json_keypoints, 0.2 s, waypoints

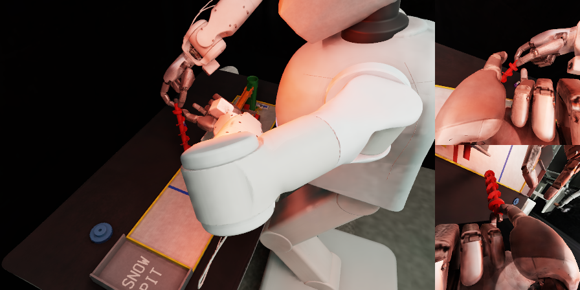R 494 15 223, -22 45 -86, -90 25 36, 14, tips -49 -81 194, -46 -103 195, -28 -77 96, -8 -81 90, 9 -89 81. L 419 61 264, 97 -17 19, -12 -96 -27, 47, tips -57 65 197, -55 122 198, -29 79 95, -10 81 92, 9 87 82. Camera 94 682 765, 27 -68 -68, -93 -36 0
{"right": {"points": [521.4, -39.0, 326.9, 509.8, 10.9, 217.0, 479.1, 19.4, 229.5], "thumb": [-48.8, -81.4, 193.9], "index": [-46.4, -103.5, 194.6], "middle": [-28.0, -76.6, 96.3], "ring": [-8.0, -81.2, 89.5], "little": [9.5, -88.5, 80.6]}, "left": {"points": [303.4, 81.1, 241.3, 415.6, 28.9, 255.0, 423.3, 92.6, 272.8], "thumb": [-57.2, 65.1, 197.1], "index": [-55.3, 121.6, 197.7], "middle": [-28.7, 78.6, 95.2], "ring": [-9.9, 81.1, 91.5], "little": [8.7, 87.4, 81.7]}}

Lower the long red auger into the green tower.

{"right": {"points": [521.5, -44.3, 331.8, 503.5, 7.3, 224.6, 485.4, 12.0, 231.7], "middle": [-28.1, -76.6, 96.3]}, "left": {"points": [303.4, 81.3, 241.4, 415.4, 27.5, 254.6, 423.5, 93.9, 273.2], "thumb": [-57.2, 65.2, 197.1], "index": [-55.2, 121.4, 197.7], "ring": [-9.8, 81.0, 91.6], "little": [8.6, 87.5, 81.6]}}
